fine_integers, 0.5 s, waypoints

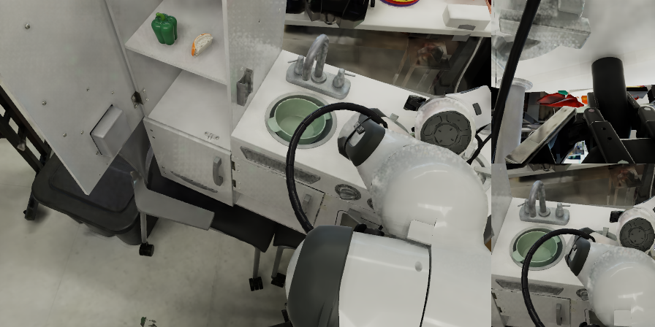R 683 -523 309, 56 -50 -66, 67 74 0, 30. Camera 207 12 1034, 51 -11 -86, -21 -98 0
68295,-52251,30859,8336,21618,-3766,2995

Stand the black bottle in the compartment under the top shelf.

67797,-51605,36167,8360,21613,-3795,56
